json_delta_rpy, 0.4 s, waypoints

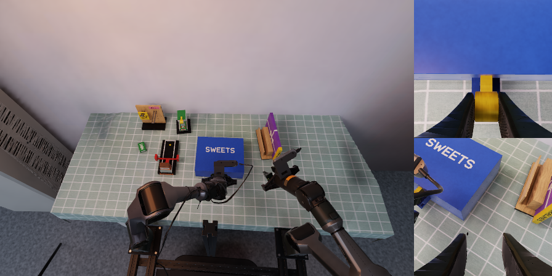R 213 -192 223, 60 30 -74, 51 -86 6, 29. L 244 -4 66, 50 -2 -87, -2 -100 1, 18. Camera -126 20 1053, 50 3 -86, 2 -100 -2

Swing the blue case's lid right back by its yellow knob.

{"right": {"position": {"x": -0.2, "y": -0.1, "z": -0.3}, "rotation": {"roll": 0.0, "pitch": 0.1, "yaw": 0.0}, "grip": 0.31}, "left": {"position": {"x": 64.8, "y": -0.7, "z": 134.6}, "rotation": {"roll": -0.2, "pitch": -7.9, "yaw": 0.1}, "grip": 0.14}}
